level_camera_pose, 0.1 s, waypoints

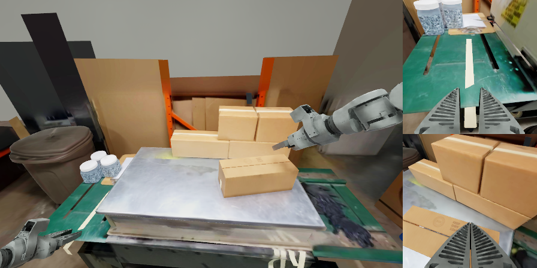R 305 392 562, -28 74 61, 91 0 42, 0. L -580 737 409, 12 71 70, 99 0 -17, 43. Base. Camera 577, -1 50 87, 100 1 0
R576598391472574561591500542000 L355684352512571570599500483043 B500500500

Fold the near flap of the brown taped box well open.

R576598391472574562591499542000 L356683353512571570599500483045 B499500499
